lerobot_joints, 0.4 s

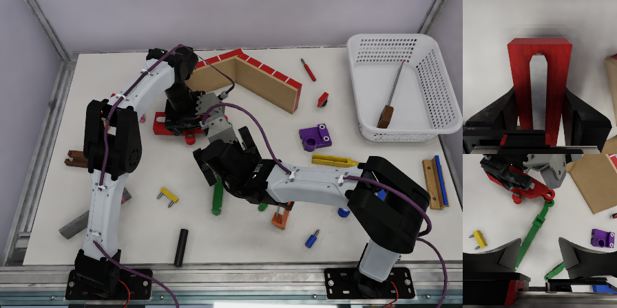R joints 60 98 59 -2 35 15, 291 22 94, 81 25 -53, 39 -90 17, 88. L joints -20 136 119 -71 8 73, 434 160 37, -1 -15 -99, 100 -6 -1, 58. Camera -177 -14 929, 50 3 -87, 0 -100 -3
{"right_j1.pos": 59.8, "right_j2.pos": 98.2, "right_j3.pos": 59.3, "right_j4.pos": -2.2, "right_j5.pos": 34.8, "right_j6.pos": 15.1, "right_grip.pos": 99, "left_j1.pos": -19.8, "left_j2.pos": 135.7, "left_j3.pos": 118.7, "left_j4.pos": -71.4, "left_j5.pos": 8.3, "left_j6.pos": 73.4, "left_grip.pos": 65}

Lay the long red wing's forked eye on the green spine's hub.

{"right_j1.pos": 59.8, "right_j2.pos": 98.2, "right_j3.pos": 59.3, "right_j4.pos": -2.2, "right_j5.pos": 34.8, "right_j6.pos": 15.1, "right_grip.pos": 99, "left_j1.pos": -20.2, "left_j2.pos": 136.2, "left_j3.pos": 118.8, "left_j4.pos": -71.1, "left_j5.pos": 8.9, "left_j6.pos": 73.7, "left_grip.pos": 20}
